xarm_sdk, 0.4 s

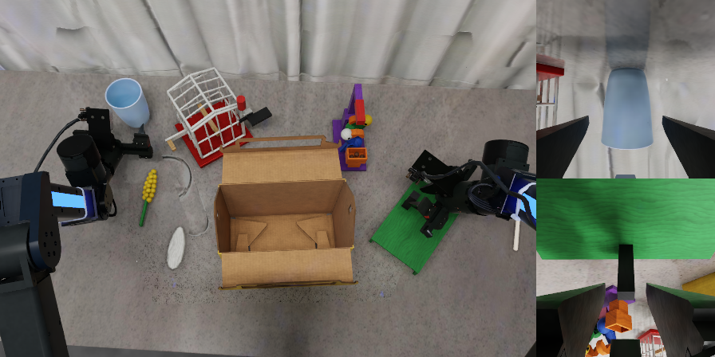R 429 -284 89, 32 39 -86, -78 63 0, 38. L 593 336 73, 91 -6 -42, 6 100 0, 83. Camera 138 -3 873, 39 2 -92, 2 -100 -2
right.set_servo_cartesian([429.0, -284.4, 89.2, -180.0, 30.2, -128.8])
right.set_gripper_position(383)
left.set_servo_cartesian([592.7, 336.0, 73.1, -179.7, 65.4, 176.6])
left.set_gripper_position(842)

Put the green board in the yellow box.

right.set_servo_cartesian([431.5, -280.4, 84.7, -179.9, 30.2, -128.3])
right.set_gripper_position(387)
left.set_servo_cartesian([592.8, 336.0, 73.2, -179.7, 65.4, 176.5])
left.set_gripper_position(848)
